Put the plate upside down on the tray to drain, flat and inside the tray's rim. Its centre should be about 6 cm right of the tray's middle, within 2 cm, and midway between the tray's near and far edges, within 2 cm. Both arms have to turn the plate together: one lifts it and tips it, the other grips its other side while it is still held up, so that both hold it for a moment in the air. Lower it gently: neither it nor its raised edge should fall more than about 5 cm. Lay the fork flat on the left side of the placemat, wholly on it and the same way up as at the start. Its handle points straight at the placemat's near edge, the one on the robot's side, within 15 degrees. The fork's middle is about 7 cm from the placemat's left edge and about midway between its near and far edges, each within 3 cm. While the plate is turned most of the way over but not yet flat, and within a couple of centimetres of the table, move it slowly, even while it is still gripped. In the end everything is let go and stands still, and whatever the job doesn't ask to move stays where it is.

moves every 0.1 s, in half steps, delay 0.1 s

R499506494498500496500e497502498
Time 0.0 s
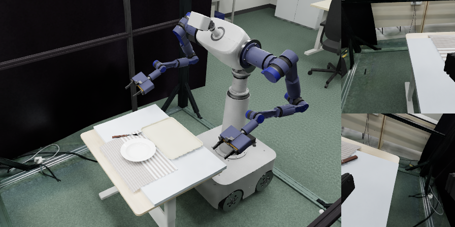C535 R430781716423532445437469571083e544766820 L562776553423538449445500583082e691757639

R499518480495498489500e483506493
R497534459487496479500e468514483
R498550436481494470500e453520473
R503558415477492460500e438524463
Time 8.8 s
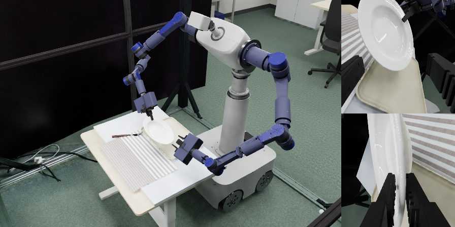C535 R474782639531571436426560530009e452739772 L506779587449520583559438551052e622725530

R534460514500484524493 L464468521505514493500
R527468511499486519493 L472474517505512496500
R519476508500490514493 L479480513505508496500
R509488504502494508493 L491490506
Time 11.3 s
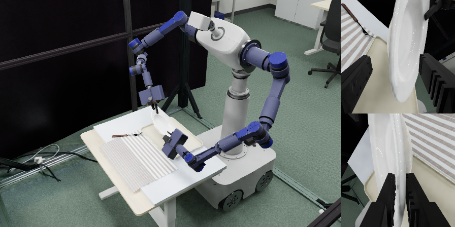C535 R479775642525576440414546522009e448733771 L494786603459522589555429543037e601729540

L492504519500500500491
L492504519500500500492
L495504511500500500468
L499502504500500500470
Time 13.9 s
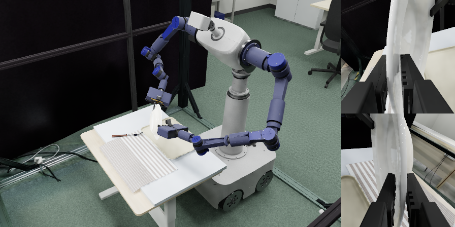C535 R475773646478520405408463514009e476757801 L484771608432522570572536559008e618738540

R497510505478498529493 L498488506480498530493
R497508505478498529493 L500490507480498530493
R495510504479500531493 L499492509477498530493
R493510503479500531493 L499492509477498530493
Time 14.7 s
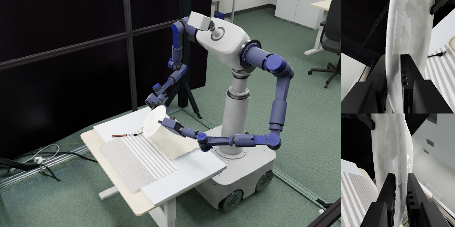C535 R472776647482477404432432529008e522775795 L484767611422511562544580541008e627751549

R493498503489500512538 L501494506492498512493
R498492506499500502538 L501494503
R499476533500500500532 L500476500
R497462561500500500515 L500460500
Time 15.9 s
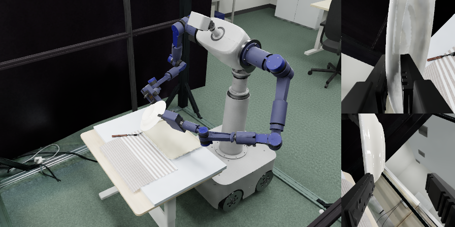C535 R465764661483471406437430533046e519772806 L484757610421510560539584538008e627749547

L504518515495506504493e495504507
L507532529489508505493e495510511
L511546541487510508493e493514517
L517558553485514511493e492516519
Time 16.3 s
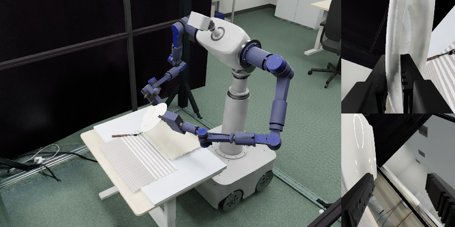C535 R465764661483471406437430533046e519772806 L485763616424511564537588530008e626750549

L522564561484516513493e491518523
L525566566483518515493e491522528
L529566571483518518493e490522529
L533564573484518520493e491522530
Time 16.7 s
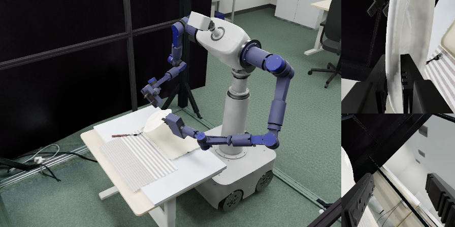C535 R465764661483471406436430533046e519772806 L491778630432512572529595512008e624755554

L534560571486518520493e490522532
L533556569488518521493e491520530
L532548563488516521493e493518529
L531538555490512518493e495516525
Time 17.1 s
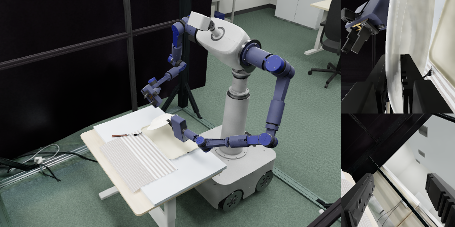C535 R465764661483471406436430533046e519772806 L498790645440510579514599498008e622759560

L525530546494510515493e498512521
L520522535497506512493e496510517
L513512521497504508493e499504509
L505504506e501502503
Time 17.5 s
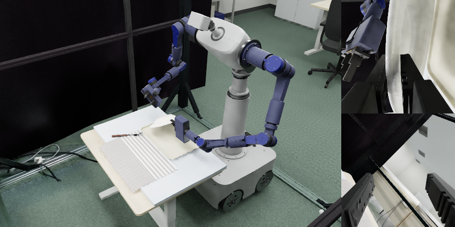C535 R465764661483471406436430533046e519772806 L502796652444508582505600494008e621761564

hold
hold
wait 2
R493508500500504493494 L498504499
R484516499503506485494 L498508499
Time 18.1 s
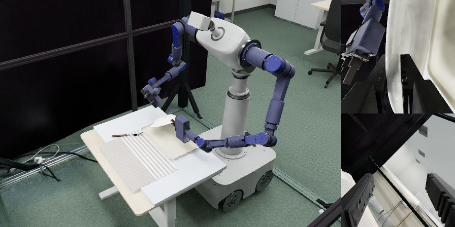C535 R465764661483471406436431533043e520772806 L502796652444508582504600493008e621761564

R481520496505508479500 L496514499
R481520496507512476500 L494518498
R481520499508514474500 L494520498
R481520499505512475500 L494520498
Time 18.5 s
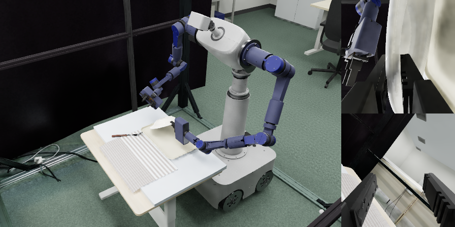C535 R461769660470480407427442536041e520772807 L501800651444508582504600493008e620762566

R481520499507512476500 L494520498
R482520498508512474500 L494520498
R482520498508512474500 L496516499
R481518499509514477500 L497518498
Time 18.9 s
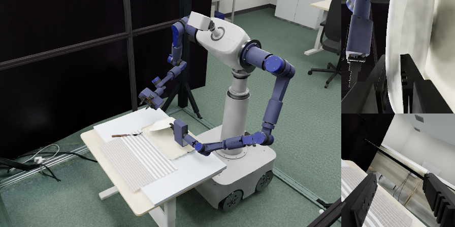C535 R457774660458493409420456540041e519772808 L500802652444507583504600494008e618763568

R481518499509514477500 L498514499499498497509
R482520498509514477500 L500510500
R481520496509514477500 L501508496495500497514
R481520496509514477500 L503504495493500495507
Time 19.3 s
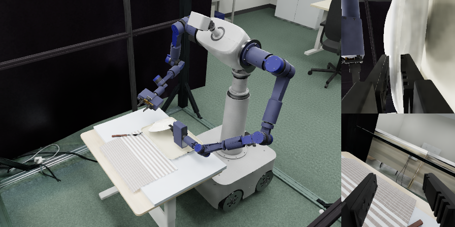C535 R452779660449508415418467546041e515772806 L499805651443509582506600492016e617763568

R481518499509516477500 L506506495491500496507
R481518499509516477500 L505506493491500496505
R482518498510516478500 L503508492492500494511
R482518498509516480500 L502508494492500494509
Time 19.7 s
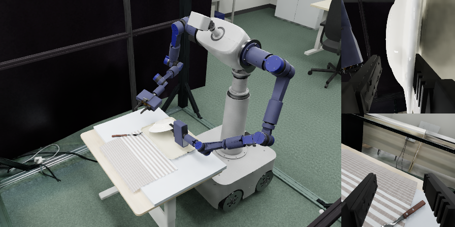C535 R448784660441524423419478555041e514773801 L500806651444516581509599487028e617761565

R482518498507518478500 L502508494490500493512
R481518496507518478500 L503510495490500493508
R481518496508518481500 L502510494491500496511
R481518499508520481500 L501510496491500496508
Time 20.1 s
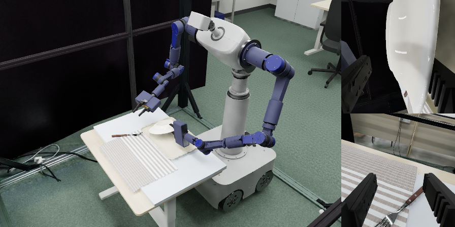C535 R445787659437538432424487564041e515775791 L500808650445524580513597480045e616758561

R482518498509520480500 L501510496492500494511
R482518498509520480500 L502512497490500493509
R482518498506520480500 L499510497489500495512
R482518498505520482500 L499510497491500496508
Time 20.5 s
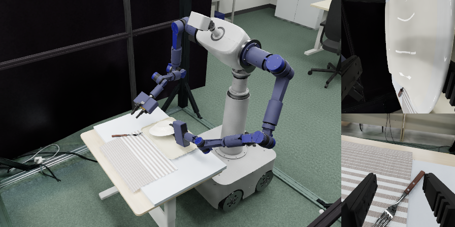C535 R441792659435552445433493574041e519777778 L501810650447532578518595473061e614755558

R481518496506520485500 L498510499493500495511
R482518495506516487500 L498508499493500495509
R483518496505514489500 L498508499493500495500
R482518498503516488500 L498508499493500495506
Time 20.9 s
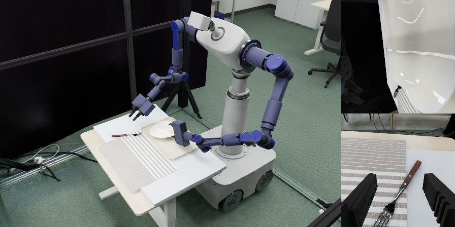C535 R437796658434561456442496582041e521777766 L501812650448537577521593469073e611752555

R482518498503516488500 L498508499492500497506
R482516498503514488500 L498508499494500498500
R482518498503516488500 L498510499495500497500
R479520498502518489500 L498512499493500495500
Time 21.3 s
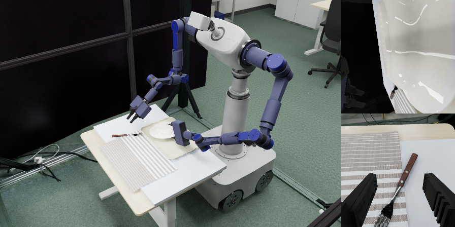C535 R433801658435568466453498588041e521775756 L501814650449542575524591465079e608749554

R482518498502516489500 L498512499492500497500
R482516498503516488500 L499510497492500497500
R483516496503518488500 L502508497493500495500
R488514497502514489500 L501506496
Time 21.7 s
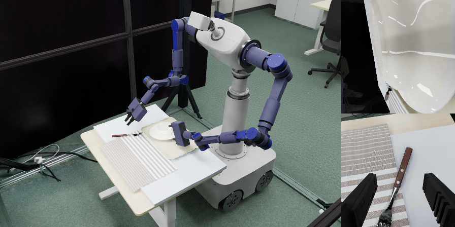C535 R429805658438575477465500594041e521772746 L501816650451548573527588460079e604746552

R489512498502516489500 L501504496495500497500
R487512501502518487500 L503504495493500495500
R489510498502514489500 L500500493494500498500
R489510498502516489500 L500500493494500498500
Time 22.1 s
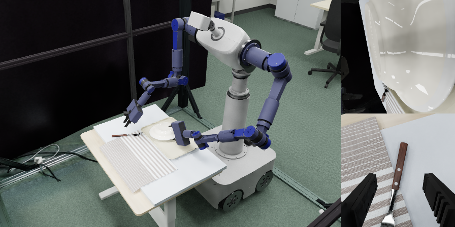C535 R426808658442580485476500597041e519769737 L502816649452551571529586457079e601742550

R491508499502518487500 L502502494495500497500
R492506497501516488500 L501502496495500497500
R494506498501514491500 L502500494494500498500
R496508499501512491500 L503500492494500498500
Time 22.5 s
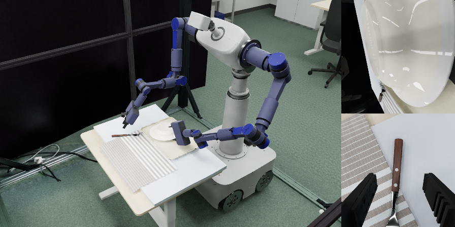C535 R424810658448585493488501599041e516765730 L502817648454555569530583454079e598738548

R497506498499508494500 L502502494
R498506499 L502500494
R500506500 L503500492498500499500
R500506500 L503502492
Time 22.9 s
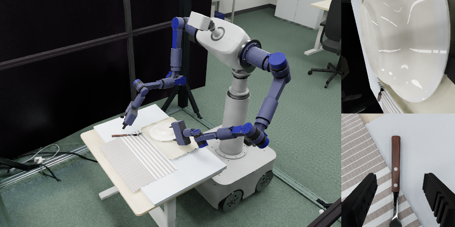C535 R424811658450586495492501600041e515763727 L503817647454557568531582453079e597736547

R500506500 L503500492497500498500
R500508500 L504502491
R500508500 L501500491
R500506500 L505500493498500499500
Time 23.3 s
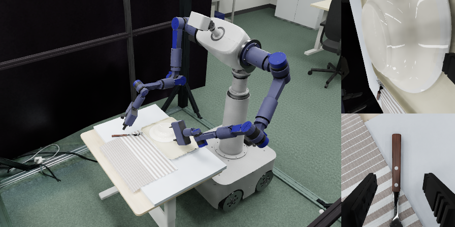C535 R424812657450587495492501600041e515763727 L503816645454558567532581452079e596733546

R500506500 L506502492
R500506500 L503502492496500499500
R502508501 L502502494
R502508501 L500500493
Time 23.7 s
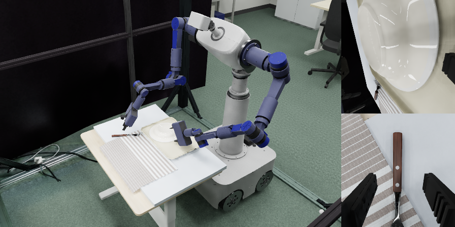C535 R424813657450587495492502600041e515763728 L504817644455560566533580450079e596732545

R500506500 L502500494
hold
hold
hold
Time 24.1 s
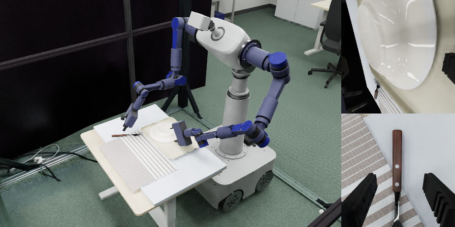C535 R425814657450587495492501600041e515764728 L505817644455560566533580450079e596731544

hold
R498508499 L501500498
R497516498 L501498498
R495522497 L502496497500500500491
R495526497 L502496497500500500491
R497516498 L501498498500500500495
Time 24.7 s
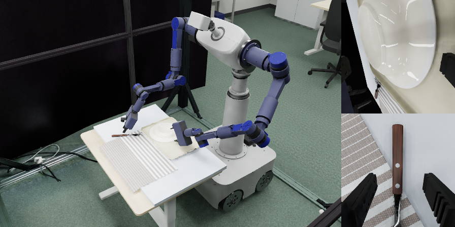C535 R424819657450587495492501600041e515764728 L505816643455560566533580450072e596731544

R497516498 L501498498500500500491
R495524497503500499500 L502496497500500500492
R497518498 L502498497
R497514498 L501498498500500500492
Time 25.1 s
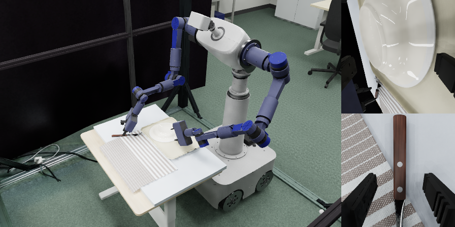C535 R424823656451587496492500600041e513763728 L505815643455560566533580450065e596730543

R497520501 L501496498500500500492
R498518499 L502496497
R498514499500500500494 L502498497500500500491
R500514500500500500494 L502498497500500500492
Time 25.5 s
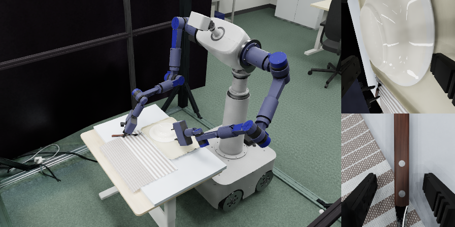C535 R423827655451587496492500600038e512763728 L505815642455560566533580450055e596730543

R500510500
R499504502500500500494
R499500502500500500495
hold
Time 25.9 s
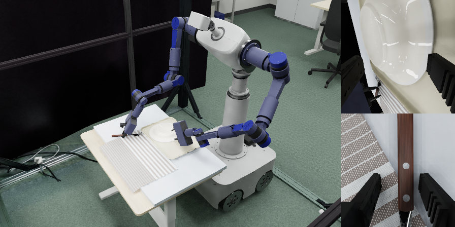C535 R422827655450587495492501600032e512763728 L505815642455560566533580450052e597730543

hold
hold
hold
R500500500500500500469
R500500500500500500469
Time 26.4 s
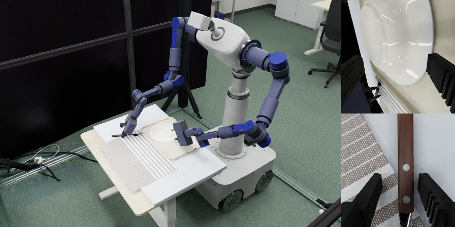C535 R422827655450586495492502600018e512763728 L506815642455560566533580450052e597730543

R500500500500500500482
R500500500500500500488
R501500498500500500488
R500500500500500500488
R500482500 L500490500500500500489
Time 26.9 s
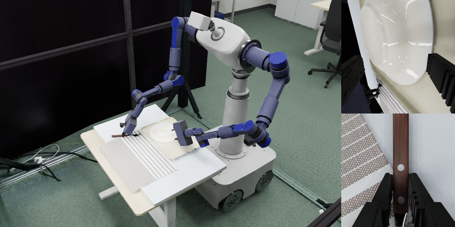C535 R422827655450586495492501600013e512763728 L506815642455560566533580450052e596729542

R500464500 L500480500498500499489
R511470498500484500490 L496478499503488492494
R523480494500468500490 L488480499508478488500
R514492497498480499490 L491490499505488493500
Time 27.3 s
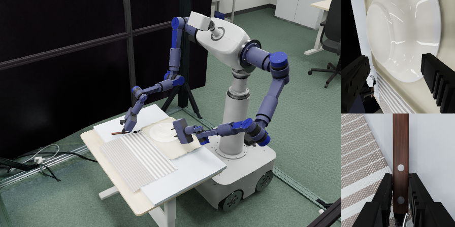C535 R424821655451587490481500598013e512765730 L505811642453560564541580455042e594725541

hold
hold
hold
R512488496499484502490 L497492501505490493500
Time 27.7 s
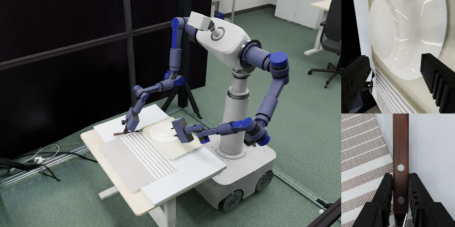C535 R425823656453587490479500598013e513767735 L505810642452560564542580456042e594724541

R522480496499468502490 L493484500508480488500
R524482497499464502490 L488482499508478488500
R526484498500462500490 L488484499509476487500
R526484498500462500490 L490484500507476486500
